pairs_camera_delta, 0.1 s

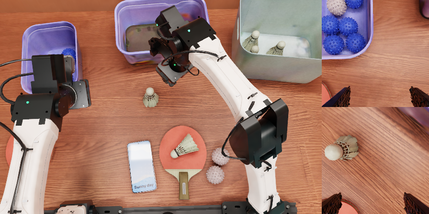R 36 -100 824, -14 21 97, 72 -65 25, 56. L -234 -42 749, -6 -19 98, 99 -10 4, 56. Camera 893, 0 -35 -94

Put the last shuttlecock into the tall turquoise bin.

R: position x=-26 y=+12 z=+0 rotation rx=+2.0 ry=+0.2 rz=-2.2 grip=-1 | L: position x=-23 y=+11 z=-9 rotation rx=+1.9 ry=-1.5 rz=-2.7 grip=+1
